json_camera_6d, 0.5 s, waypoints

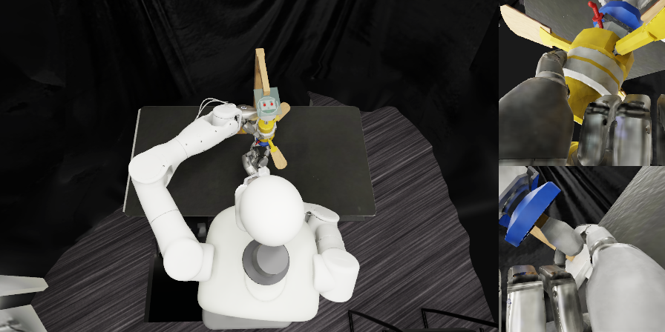R 67 -107 1271, 53 -85 2, 83 52 -19, 26, tips -41 -84 199, -38 -117 199, -17 -80 100, 3 -81 93, 21 -87 83. L 57 -156 1137, 46 47 75, 35 -87 34, 75, tips -45 62 201, -46 154 200, -13 80 100, 8 81 93, 26 87 83. Camera 1275, 1 -35 -94
{"right": {"position": [0.067, -0.107, 1.271], "rotation": [-0.155, -0.116, -0.981, 0.834, 0.517, -0.193], "gripper": 0.026, "thumb": [-0.041, -0.084, 0.199], "index": [-0.038, -0.117, 0.199], "middle": [-0.017, -0.080, 0.100], "ring": [0.003, -0.081, 0.093], "little": [0.021, -0.087, 0.083]}, "left": {"position": [0.057, -0.156, 1.137], "rotation": [-0.815, -0.109, 0.568, 0.350, -0.875, 0.335], "gripper": 0.075, "thumb": [-0.045, 0.062, 0.201], "index": [-0.046, 0.154, 0.200], "middle": [-0.013, 0.080, 0.100], "ring": [0.008, 0.081, 0.093], "little": [0.026, 0.087, 0.083]}}

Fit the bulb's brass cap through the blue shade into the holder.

{"right": {"position": [0.067, -0.110, 1.264], "rotation": [-0.157, -0.120, -0.980, 0.833, 0.517, -0.197], "gripper": 0.000, "thumb": [-0.041, -0.084, 0.199], "index": [-0.038, -0.117, 0.200], "middle": [-0.017, -0.080, 0.100], "ring": [0.003, -0.081, 0.093], "little": [0.021, -0.087, 0.083]}, "left": {"position": [0.056, -0.156, 1.137], "rotation": [-0.817, -0.108, 0.566, 0.349, -0.875, 0.336], "gripper": 0.030, "thumb": [-0.045, 0.062, 0.201], "index": [-0.046, 0.153, 0.200], "middle": [-0.013, 0.080, 0.100], "ring": [0.008, 0.081, 0.093], "little": [0.026, 0.087, 0.083]}}
